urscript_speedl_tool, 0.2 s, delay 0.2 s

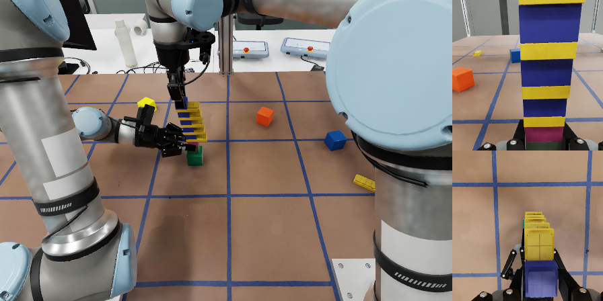R -126 420 595, 0 100 0, 2 0 -100, 38. L -109 588 597, 96 26 2, 1 1 -100, 32. Camera 668, 0 72 69, 100 1 0

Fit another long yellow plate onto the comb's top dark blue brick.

speedl(in_tool([0.037, 0.006, -0.091, 0.00, 0.00, 0.00]), a=5) # right
rq_move(110) # right
speedl(in_tool([0.000, 0.000, 0.000, 0.00, 0.00, 0.00]), a=5) # left
rq_move(254) # left
